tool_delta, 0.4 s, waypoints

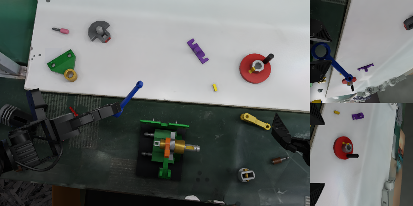R 358 777 133, -16 60 78, 98 0 20, 108. L -115 826 141, 76 51 41, 57 -82 -4, 37. Camera 893, 0 98 19, 100 0 0

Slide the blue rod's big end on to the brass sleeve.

L446516483488505451463
